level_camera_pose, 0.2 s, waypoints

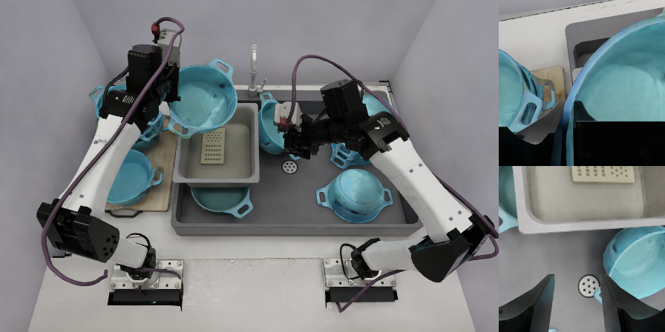R 104 664 445, -76 60 25, 10 -28 96, 38. L -194 621 602, 8 45 89, 99 10 -14, 9. Camera 975, 1 87 50, 100 -2 0
R526666361424560525510472596038 L451655400508545589599510486009

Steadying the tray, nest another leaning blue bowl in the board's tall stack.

R526676374419549533535494593039 L431660400480548585597500523000
